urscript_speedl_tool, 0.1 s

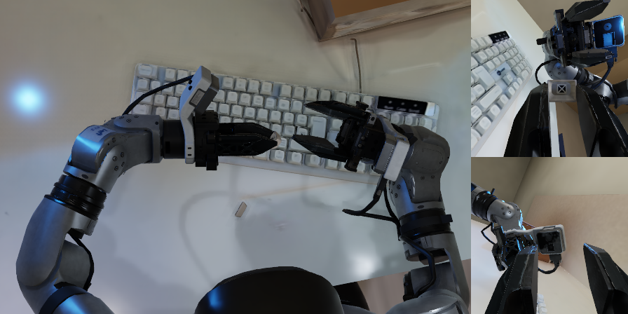R 85 771 168, -90 -42 13, 31 -40 86, 35. L 40 818 158, 100 7 2, 7 -80 -60, 21. Camera 953, 0 99 16, 100 0 0

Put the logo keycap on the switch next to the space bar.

speedl(in_tool([0.000, -0.004, 0.002, 0.00, 0.00, 0.00]), a=5) # right
rq_move(145) # right
speedl(in_tool([0.033, 0.020, 0.004, -0.23, 0.21, -0.24]), a=5) # left
rq_move(223) # left
